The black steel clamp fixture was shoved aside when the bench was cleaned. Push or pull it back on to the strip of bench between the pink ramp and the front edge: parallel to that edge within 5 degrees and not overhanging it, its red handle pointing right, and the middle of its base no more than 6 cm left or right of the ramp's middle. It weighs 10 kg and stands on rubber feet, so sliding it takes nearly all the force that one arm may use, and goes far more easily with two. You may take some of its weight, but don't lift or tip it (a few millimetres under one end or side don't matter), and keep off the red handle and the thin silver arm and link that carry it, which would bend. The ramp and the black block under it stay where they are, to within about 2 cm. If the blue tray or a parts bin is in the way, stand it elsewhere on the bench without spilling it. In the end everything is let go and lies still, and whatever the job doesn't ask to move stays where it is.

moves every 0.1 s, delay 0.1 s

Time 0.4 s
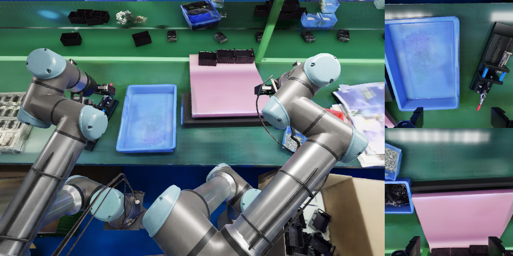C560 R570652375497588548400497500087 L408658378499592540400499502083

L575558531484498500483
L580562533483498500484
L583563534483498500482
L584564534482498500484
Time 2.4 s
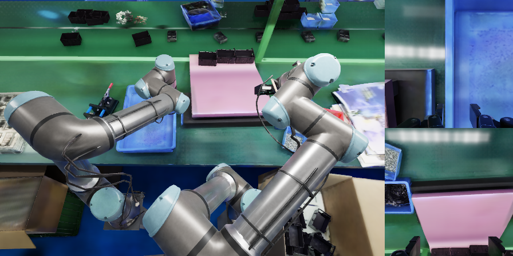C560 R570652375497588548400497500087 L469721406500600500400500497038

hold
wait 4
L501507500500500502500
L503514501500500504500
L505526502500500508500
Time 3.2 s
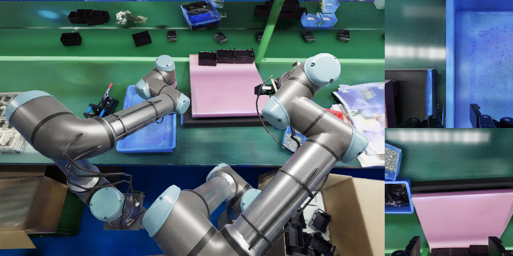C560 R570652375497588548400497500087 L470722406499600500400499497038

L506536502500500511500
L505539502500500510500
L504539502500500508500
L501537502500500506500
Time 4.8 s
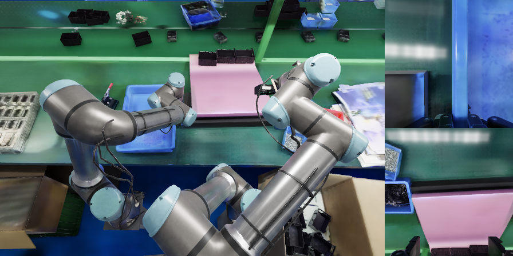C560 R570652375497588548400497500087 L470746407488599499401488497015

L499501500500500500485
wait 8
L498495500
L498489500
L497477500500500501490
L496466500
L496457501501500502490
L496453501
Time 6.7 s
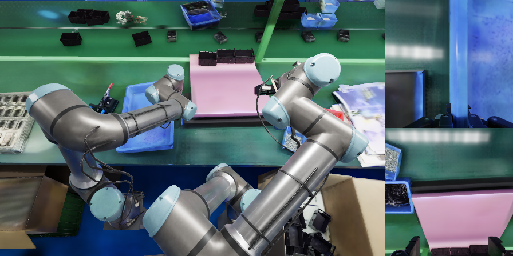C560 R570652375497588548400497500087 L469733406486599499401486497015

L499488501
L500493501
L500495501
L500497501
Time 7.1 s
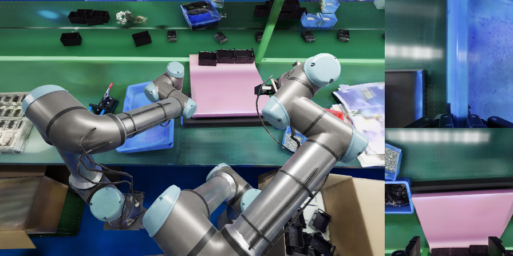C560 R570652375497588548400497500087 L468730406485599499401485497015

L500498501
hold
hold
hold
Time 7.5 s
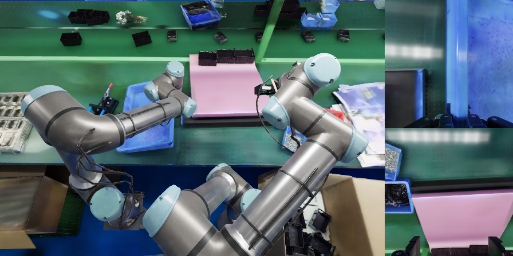C560 R570652375497588548400497500087 L468729407485599500401485497015

hold
L498498500500500503490
L496495501500500506490
L494490501499500510490
L492487501499500513490
L490485502499500515490
L489483502499500516490
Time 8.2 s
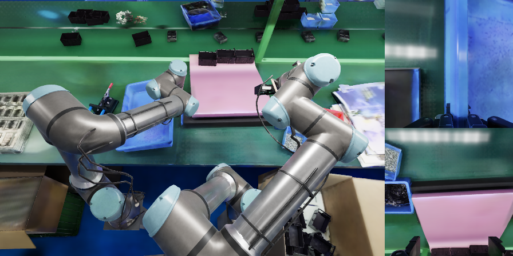C560 R570652375497588548400497500087 L467727407479598500402479497015

L490484502500500515490
L491485502500500514490
L493490501500500510490
L496494500500500507490
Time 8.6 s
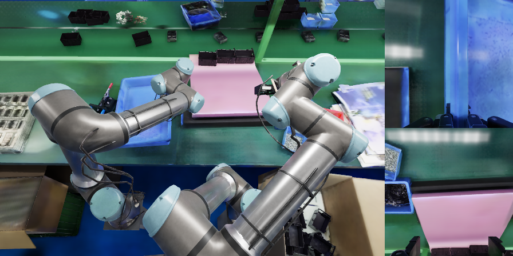C560 R570652375497588548400497500087 L465723408467594499406467498015

L498497500500500504490
hold
hold
hold
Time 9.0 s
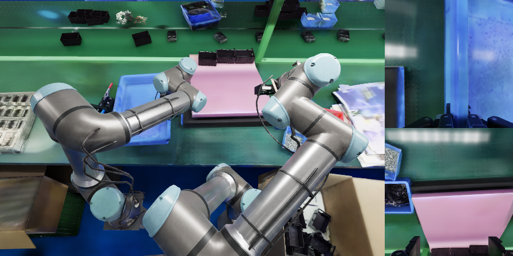C560 R570652375497588548400497500087 L464721408463593499407463497015

hold
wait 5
L498494501
L496488503
L491477507500500501490
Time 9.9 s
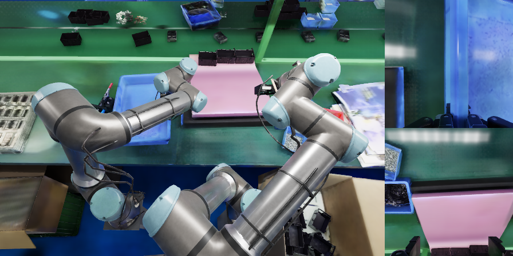C560 R570652375497588548400497500087 L464721408462593499407462498015

L486467510500500502490
L477463516500500503490
L469463520500500504490
L460470525500500504490
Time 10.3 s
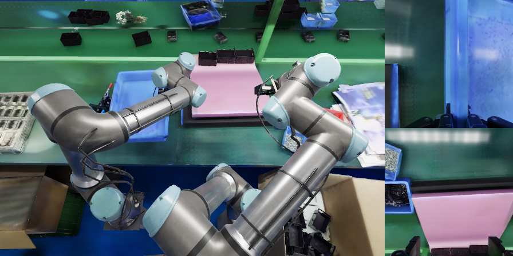C560 R570652375497588548400497500087 L461715410461592499408461498015

L452478528500500503490
L442486533
L434492537
L427496541
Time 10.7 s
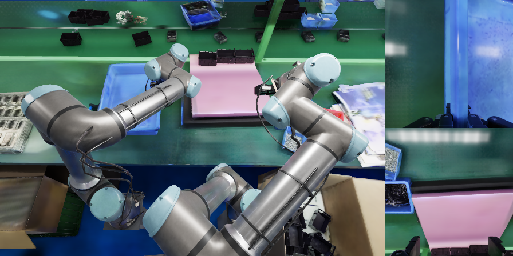C560 R570652375497588548400497500087 L450709416459591499409459498015

L422498544
L419499545500501500490
L417499546
L416499546
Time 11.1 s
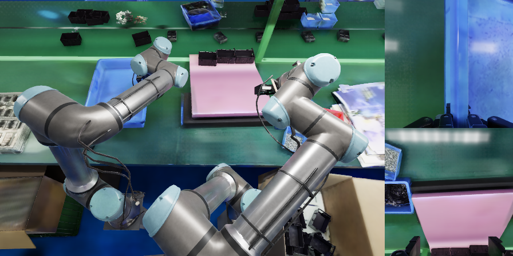C560 R570652375497588548400497500087 L432709426458591498409458498015

L416499546
L415500546
L415500546500501500490
L415500546
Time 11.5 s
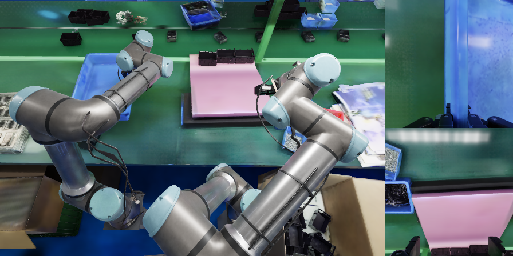C560 R570652375497588548400497500087 L412709436459591499409458499015

L415500546
L415499546
L415499546501501500490
L415499546
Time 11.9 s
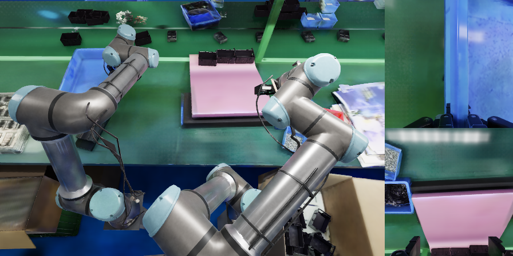C560 R570652375497588548400497500087 L391709447459591499409459500015

L415499547
L415500547
L415500546500501500490
L416500546
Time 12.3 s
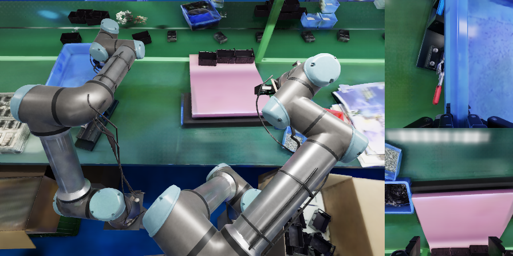C560 R570652375497588548400497500087 L371709458459591499409459500015

L416500545
L422503541
L427507538
L440521531
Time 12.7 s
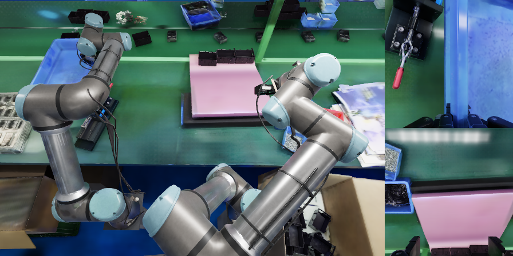C560 R570652375497588548400497500087 L351709468459591500409459501015

L452534524
L468547516500501499490
L480555510
L489559506
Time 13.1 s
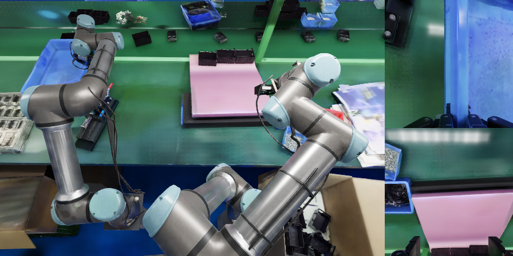C560 R570652375497588548400497500087 L339716474459591500409459501015

L495562502
L497556501
L498550500
L499539500
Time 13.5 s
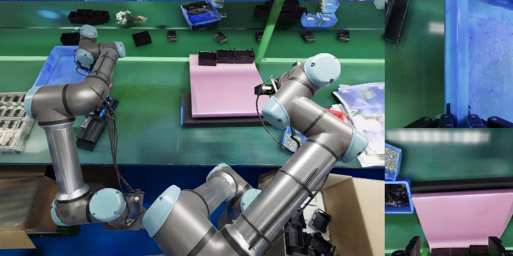C560 R570652375497588548400497500087 L337730475459591500409459502015

L499530500
L499523499
L499519499
L499517499
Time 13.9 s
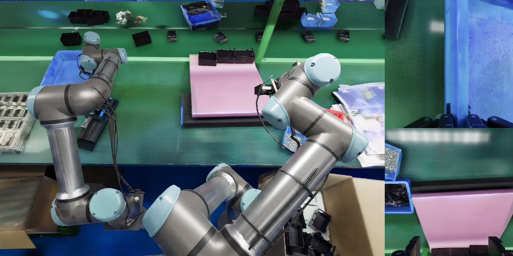C560 R570652375497588548400497500087 L337738475459591500409460502015

L499516500
L499515500
L499515500
L499514500
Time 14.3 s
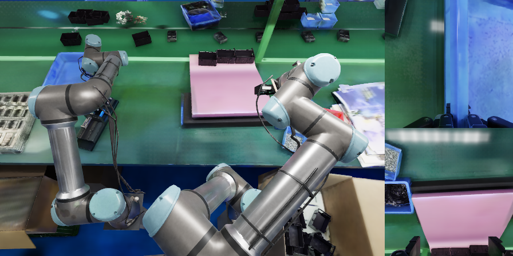C560 R570652375497588548400497500087 L337742475459591500409460502015

L499514500
L499511500
L499509499
L499506499
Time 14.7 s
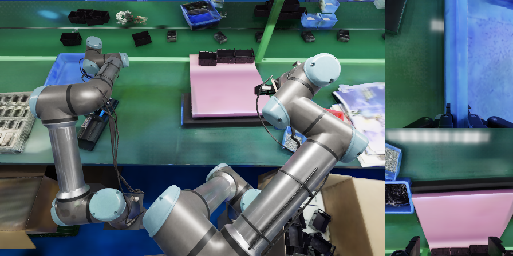C560 R570652375497588548400497500087 L337745475459591500409459502015

L499504499
L499504499
L499504499
L500504498
L500504498
L500504498
L500504498
L500504498
L499504498
L500504498
L500503498500500499523
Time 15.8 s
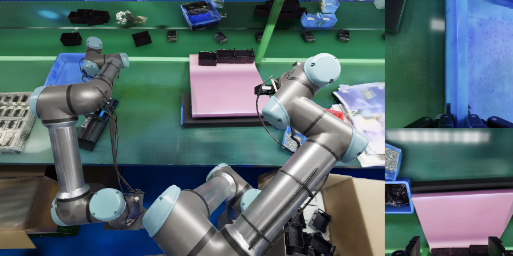C560 R570652375497588548400497500087 L337745476459591501409459501015

L500502498500500499523
L500502498499500499523
L500502498499500499523
L499501499499500499514
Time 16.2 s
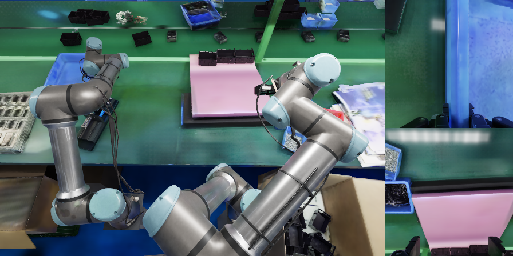C560 R570652375497588548400497500087 L337745475460592501408460501023

hold
hold
hold
L503494500
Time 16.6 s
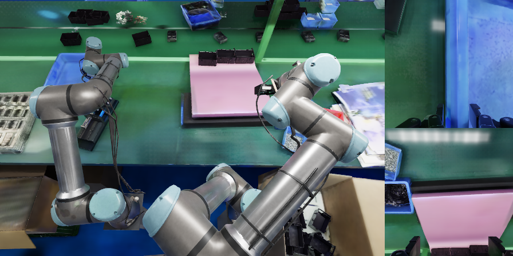C560 R570652375497588548400497500087 L337745475460592500408460502037

L506486500
L512472499
L518458500
L521449497502495499500
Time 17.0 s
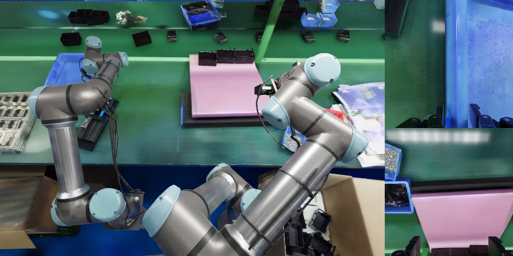C560 R570652375497588548400497500087 L338743475461592499408461502037

L522445494504491497500
L519447487507479492492
L516449481511469487492
L514452476513460483486
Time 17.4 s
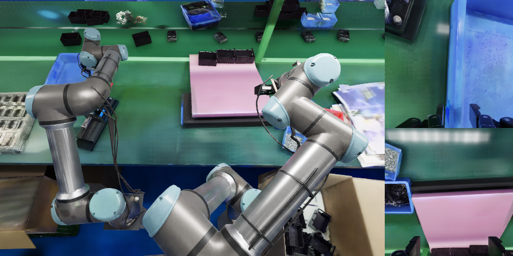C560 R570652375497588548400497500087 L343732473463593499407463494037

L511454472515454481486
L511463467515451479487
L512471462515450479487
L513482458516449478486
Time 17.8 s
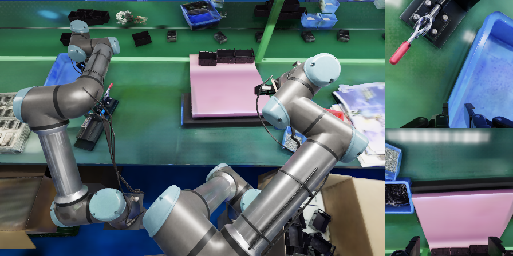C560 R570652375497588548400497500087 L346721467478598500412480457024

L515491455516449478487
L515498454516449478486
L516502453516449478487
L516507453514454480490
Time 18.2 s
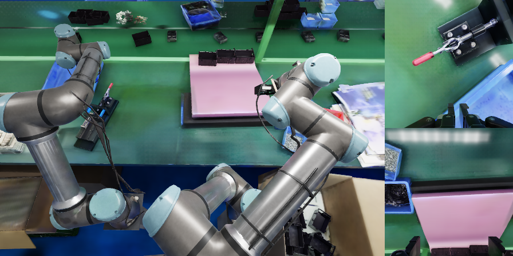C560 R570652375497588548400497500087 L350719457494600508437502423010

L515511454513459483490
L513516463509471488500
L510521472506481492500
L507517482504489496500
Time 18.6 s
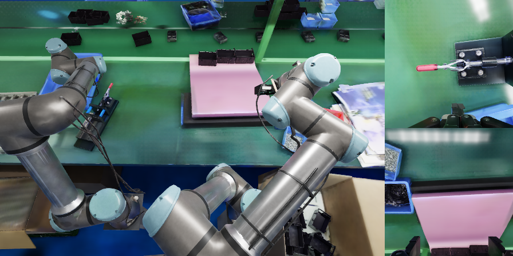C560 R570652375497588548400497500087 L353722446504598518468519407001

L504512490502495498500
L502506495
L501502497
hold
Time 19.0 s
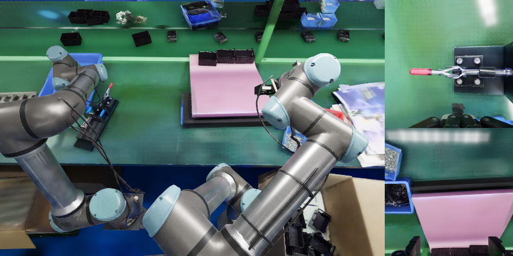C560 R570652375497588548400497500087 L355725443506598521475521406000

hold
hold
hold
hold
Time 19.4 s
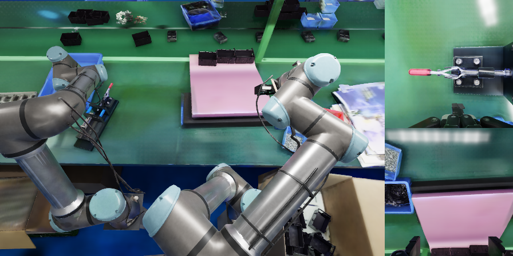C560 R570652375497588548400497500087 L355725443506598521475522406000

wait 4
L499508500
L499516500500499500500
L498531500
L497545499500498500500
L496549499
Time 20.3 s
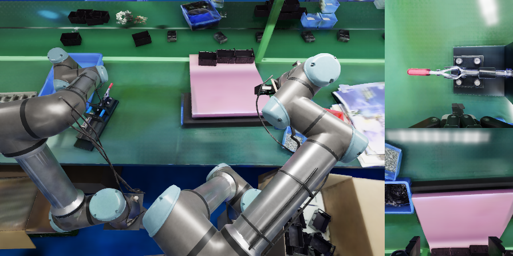C560 R570652375497588548400497500087 L355728443505598521475522406000

L496550499
L497546499
L498542499
L499533499
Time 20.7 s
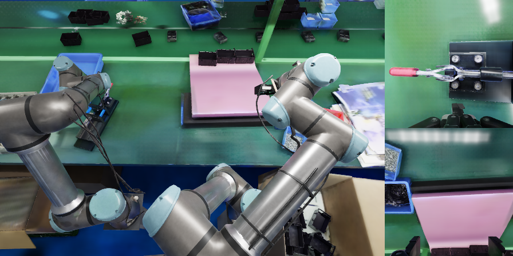C560 R570652375497588548400497500087 L354739443505597522476522405000

L499526499
L499519499
L499515499
L499512499
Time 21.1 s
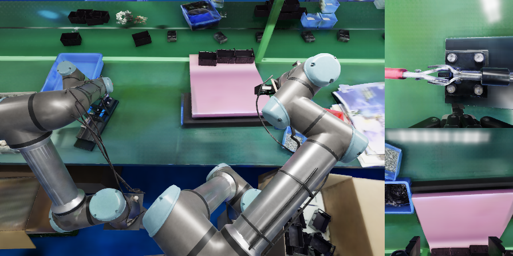C560 R570652375497588548400497500087 L354746443505597522476522405000

L500510499
L500509499
L500508499
L500507499
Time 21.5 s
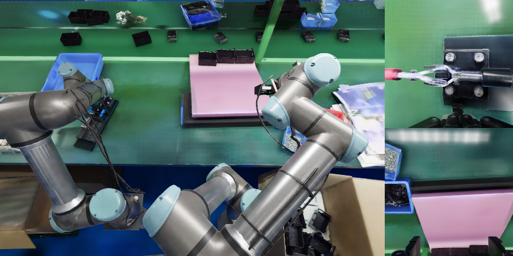C560 R570652375497588548400497500087 L354748443505597522476522405000

L500505499
L500504499
L500503499
L500503499
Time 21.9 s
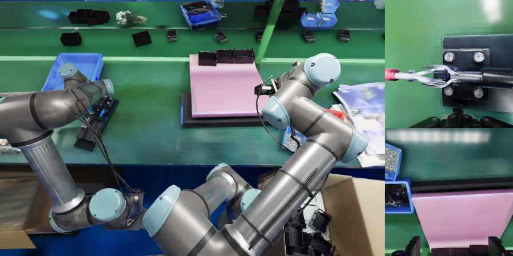C560 R570652375497588548400497500087 L354749443505597522476522405000

L500502499
L500502500
hold
hold
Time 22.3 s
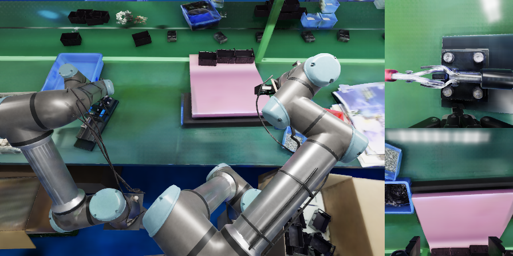C560 R570652375497588548400497500087 L354749443505598521476522405000

hold
L501496500
L502493499
L503493499
L505493499
L506495498
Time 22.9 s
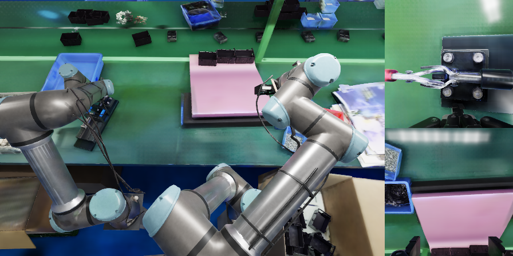C560 R570652375497588548400497500087 L354749442505598521477522405000

L507497498
L506498498
L504498499
L503498500
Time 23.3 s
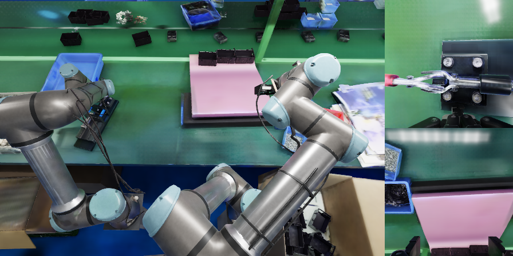C560 R570652375497588548400497500087 L355748442505598521477522405000

L502498500
L501498501
L501498501
L501498501
L500498500
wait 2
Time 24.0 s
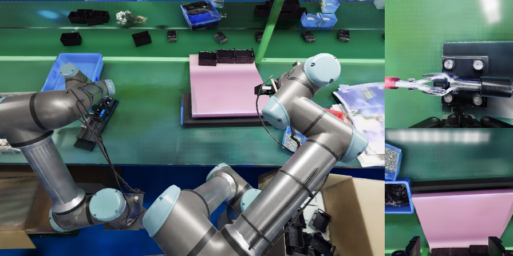C560 R570652375497588548400497500087 L356748442505598521476522405000

hold
L501500499
L503501499
L503501499
L503501499
hold
